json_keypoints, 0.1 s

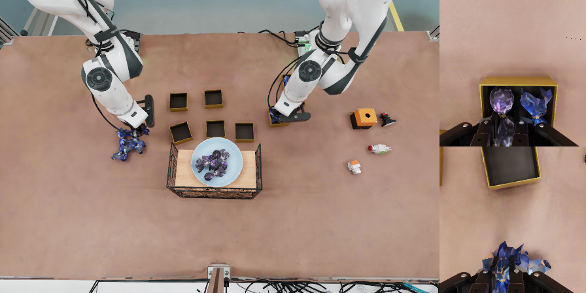R 434 -317 88, 0 0 -100, 99 16 0, 17. L 330 298 20, -10 -1 -100, 10 -99 0, 23. Camera 825 29 934, -35 -2 -94, 0 100 -2
{"right": {"points": [434.4, -317.1, 207.8, 415.8, -320.2, 87.9, 452.7, -314.3, 87.8]}, "left": {"points": [341.5, 299.4, 139.6, 332.0, 276.9, 20.2, 327.7, 319.2, 20.2]}}

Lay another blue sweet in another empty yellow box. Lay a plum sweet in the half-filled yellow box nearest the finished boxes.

{"right": {"points": [434.7, -314.7, 208.1, 424.5, -316.5, 88.1, 444.5, -313.4, 88.1]}, "left": {"points": [343.2, 298.8, 140.0, 332.9, 276.2, 20.7, 328.6, 318.6, 20.6]}}
